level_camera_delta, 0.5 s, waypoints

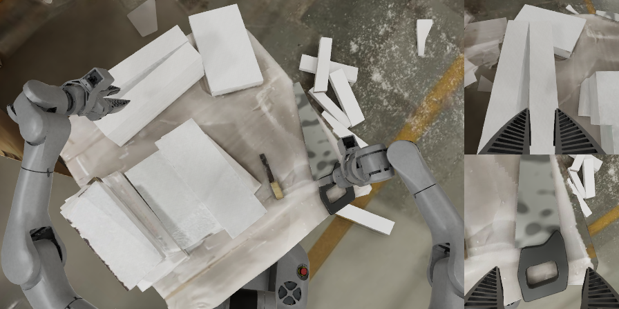R 333 1339 147, 0 100 0, 97 0 26, 119. L -310 1187 359, 31 90 31, 64 4 -77, 36. Camera 1442, 0 99 16, 100 0 0

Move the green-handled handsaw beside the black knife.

R501499499500500500500 L518494514498497497501
